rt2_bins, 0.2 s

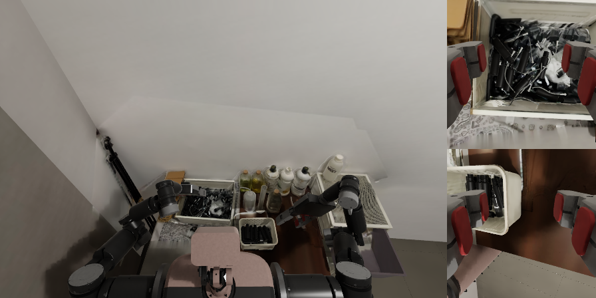R 355 -334 154, 4 37 -93, 0 -93 -37, 95. L 524 166 171, 45 -11 -88, -11 -99 7, 106. Camera -126 -27 1223, 69 2 -73, 0 -100 -2

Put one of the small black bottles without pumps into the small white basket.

0 128 128 128 128 128 128 27 128 128 128 128 128 128 0
